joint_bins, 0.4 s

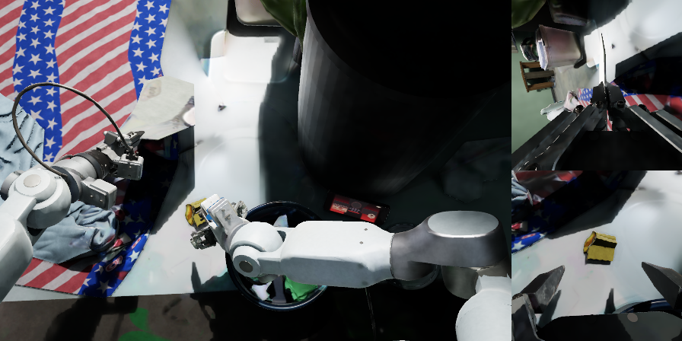R joints -16 75 -71 79 82 -17 37, 439 117 88, 45 35 -82, 61 -80 0, 101. L joints 45 -33 11 -90 32 -6 19, 584 252 259, 71 -40 -58, -54 23 -81, 2. Camera 99 22 1188, 39 -1 -92, -4 -100 0

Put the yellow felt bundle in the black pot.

127 133 128 117 127 129 123 254 128 128 128 128 128 128 128 0
